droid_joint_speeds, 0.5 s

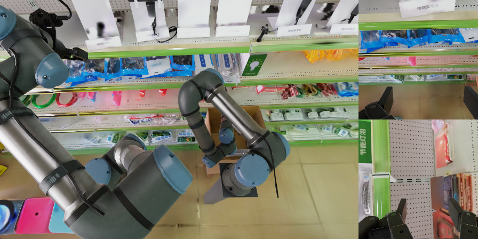R joints -53 -174 -138 101 40 109, 490 -351 -69, 90 -28 -33, -33 3 -94, 56. L joints -45 -53 -110 -84 70 41, 375 362 444, 51 2 -86, 0 -100 -2, 88. Camera -154 -33 953, 46 1 -89, -2 -100 -2

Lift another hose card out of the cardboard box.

[-0.11, -0.03, -0.03, -0.09, 0.19, 0.04, 0.36, 0.00, 0.00, 0.00, 0.00, 0.00, 0.00, 0.00]
